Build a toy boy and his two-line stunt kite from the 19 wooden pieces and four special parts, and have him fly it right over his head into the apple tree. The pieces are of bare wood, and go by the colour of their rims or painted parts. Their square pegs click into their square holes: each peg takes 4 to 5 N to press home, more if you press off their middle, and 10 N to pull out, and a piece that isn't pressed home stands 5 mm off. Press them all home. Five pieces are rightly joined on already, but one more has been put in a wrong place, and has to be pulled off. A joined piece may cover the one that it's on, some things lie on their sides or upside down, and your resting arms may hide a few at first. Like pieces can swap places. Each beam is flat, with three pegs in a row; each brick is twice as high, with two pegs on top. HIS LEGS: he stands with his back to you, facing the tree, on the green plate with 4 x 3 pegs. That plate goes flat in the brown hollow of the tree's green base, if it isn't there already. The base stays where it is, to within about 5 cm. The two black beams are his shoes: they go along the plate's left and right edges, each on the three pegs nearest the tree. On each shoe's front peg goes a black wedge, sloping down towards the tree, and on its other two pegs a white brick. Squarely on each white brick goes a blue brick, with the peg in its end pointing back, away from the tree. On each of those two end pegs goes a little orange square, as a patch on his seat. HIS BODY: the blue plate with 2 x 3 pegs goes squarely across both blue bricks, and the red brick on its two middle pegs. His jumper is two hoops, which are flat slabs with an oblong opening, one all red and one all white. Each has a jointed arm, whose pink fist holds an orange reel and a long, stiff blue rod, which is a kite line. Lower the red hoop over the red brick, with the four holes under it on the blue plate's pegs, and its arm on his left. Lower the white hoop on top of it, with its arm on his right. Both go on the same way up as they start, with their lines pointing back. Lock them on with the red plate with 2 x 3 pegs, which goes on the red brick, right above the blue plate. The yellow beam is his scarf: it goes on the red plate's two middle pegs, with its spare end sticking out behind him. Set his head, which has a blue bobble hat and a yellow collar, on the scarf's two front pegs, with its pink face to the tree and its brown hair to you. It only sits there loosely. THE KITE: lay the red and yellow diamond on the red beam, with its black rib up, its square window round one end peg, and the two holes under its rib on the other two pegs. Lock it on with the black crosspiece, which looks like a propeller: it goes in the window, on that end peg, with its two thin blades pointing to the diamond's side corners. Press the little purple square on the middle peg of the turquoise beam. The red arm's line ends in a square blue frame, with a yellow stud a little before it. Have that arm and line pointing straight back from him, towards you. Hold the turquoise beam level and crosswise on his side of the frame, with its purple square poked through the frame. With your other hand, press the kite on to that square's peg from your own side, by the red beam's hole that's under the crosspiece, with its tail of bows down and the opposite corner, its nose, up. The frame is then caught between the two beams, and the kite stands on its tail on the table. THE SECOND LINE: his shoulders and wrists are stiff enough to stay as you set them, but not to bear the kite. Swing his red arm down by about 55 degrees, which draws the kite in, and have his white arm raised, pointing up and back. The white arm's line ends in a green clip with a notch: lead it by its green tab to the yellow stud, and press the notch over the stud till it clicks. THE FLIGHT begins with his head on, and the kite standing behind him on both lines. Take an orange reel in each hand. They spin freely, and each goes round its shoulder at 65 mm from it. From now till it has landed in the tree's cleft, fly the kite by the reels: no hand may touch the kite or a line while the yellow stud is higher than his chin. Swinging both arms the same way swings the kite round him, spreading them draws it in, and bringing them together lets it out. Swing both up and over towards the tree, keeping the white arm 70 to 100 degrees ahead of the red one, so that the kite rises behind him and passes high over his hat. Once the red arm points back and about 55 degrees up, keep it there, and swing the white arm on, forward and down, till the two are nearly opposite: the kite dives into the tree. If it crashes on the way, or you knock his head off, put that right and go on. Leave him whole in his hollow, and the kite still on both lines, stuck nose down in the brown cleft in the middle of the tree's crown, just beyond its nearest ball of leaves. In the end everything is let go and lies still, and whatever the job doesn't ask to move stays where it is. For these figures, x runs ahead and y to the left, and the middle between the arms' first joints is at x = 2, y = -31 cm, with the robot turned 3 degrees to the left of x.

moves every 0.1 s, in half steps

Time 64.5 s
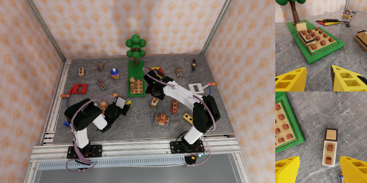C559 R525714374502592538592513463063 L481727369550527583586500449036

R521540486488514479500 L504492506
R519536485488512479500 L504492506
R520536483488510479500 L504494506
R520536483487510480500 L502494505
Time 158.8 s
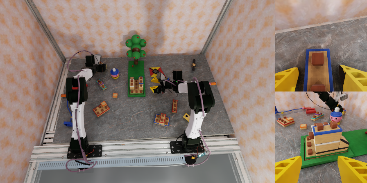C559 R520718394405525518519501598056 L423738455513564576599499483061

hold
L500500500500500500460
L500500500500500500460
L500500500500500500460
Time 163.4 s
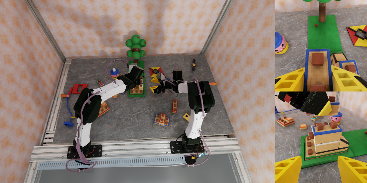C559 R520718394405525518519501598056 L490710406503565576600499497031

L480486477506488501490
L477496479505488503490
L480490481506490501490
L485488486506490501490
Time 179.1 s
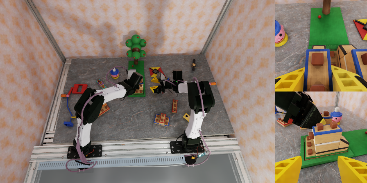C559 R520718394405525518519501598056 L488720403500564577600500500031

L496544487486502506490
L497544487486502506490
L497544487488502505490
L491572478478504509490
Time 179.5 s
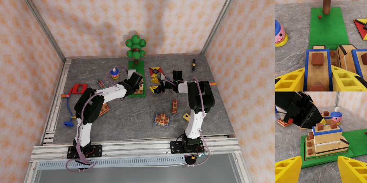C559 R520718394405525518519501598056 L488720403500564577600500500031

L487602467470506512490
L486602466470506512490
L479622456462506514490
L473648442452508516490
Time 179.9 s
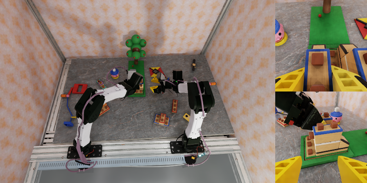C559 R520718394405525518519501598056 L488721403499565576600500501031

L473646442452508516490
L473646442452508516490
L473644442454508517490
L473644442454508517490
L473644442452508516490
L473644442452508516490
L473644442454508517490
L473644442454508517490
L473644442454508517490
L473644442454508517490
L473644442454508517490
L473644442452508516490
L473644442452508516490
L500500500500500500490
hold
L498506499
L499508497
L499508497497500501514
L499508497497500501506
L499508497
hold
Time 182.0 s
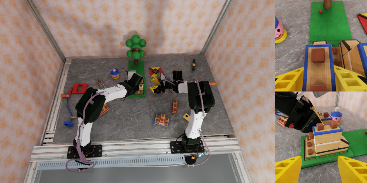C559 R520718394405525518519501598056 L488723403498566575600502500037

L503490504
L503490504
L503490504
L504460497505500494500
L506430492509500491500
L505408489510500489500
L503384481512498490500
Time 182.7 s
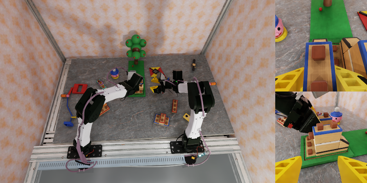C559 R520718394405525518519501598056 L487723401498568573600503500037

L502368474513498488500
L504366469516498490500
L508374466521500490500
L517402457531506491500
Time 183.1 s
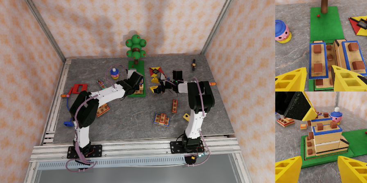C559 R520718394405525518519501598056 L489712396502566575600501497037

L521428448540510491500
L518448437549512491500
L523444440557514488500
R499480506496508496506 L520440447560512483500
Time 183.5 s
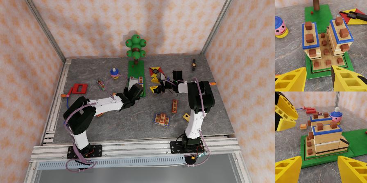C559 R520718394405525518519501598056 L490715384506560580599505488037

R498462513489514490506 L514436449562510479500
R498458513489516490500 L511430470555506476500
R500450513487520487500 L498432468551504474500
R500454509483522485500 L490430462551502474500
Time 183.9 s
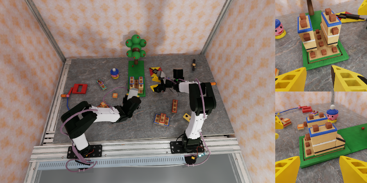C559 R521715396408531523527508596061 L490720373515544588598508480037

R497464505481522484500 L486434457546502474500
R498468499476524481500 L495426475537500476500
R500468496472528479500 L503416499530496475500
R504464491469532478500 L504414511526494475500
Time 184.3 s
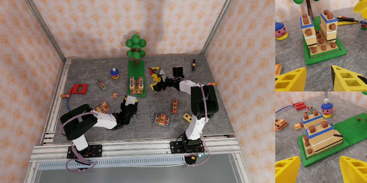C559 R521713395414542528538517591061 L489720368518535592597508478037

R509462487470534476500 L503426508521494479500
R516464481470536474500 L500436504518494482500
R521468475469538473500 L498440504515496483500
R527468469469538473500 L501442503515496483500
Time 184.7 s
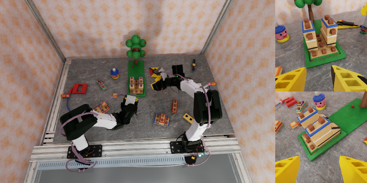C559 R524710392424556533554525580061 L489718368518533593597506479037

R529468465470538471500 L501444503515496483500
R534466459472540471500 L501444503515496483500
R538466454472540471500 L499446502514496485500
R545466446475540470500 L499446502514496485500
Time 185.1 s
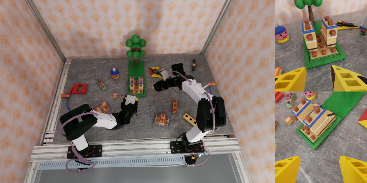C559 R528707387438570535570529566061 L489718368518532593598506479037

R551464443476542468500 L499446502514496485500
R548470435478542469500 L499446502514496485500
R546472431478542469500 L499448502514498485500
R525490423474540471500 L500448500513498487500
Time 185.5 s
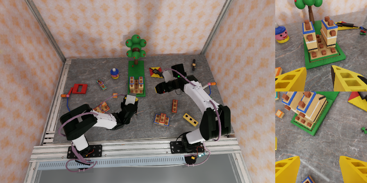C559 R533704377455582534583526549061 L489717369518532593598506479037

R507508419472540475500 L500448500513496487500
R503508436479532480500 L499450502512496486500
R505516436483536480500 L500450500512496486500
R506526429481540479500 L500450500512498486500
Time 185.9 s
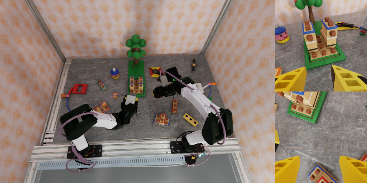C559 R531705369464589529590524537061 L489717369518532593598506479037

R506524434485534481500 L499450502512498486500
R509524428487540480500 L500450500512498486500
R514524427490546475500 L500450500512498486500
R517516439495538479500 L500450500512498486500
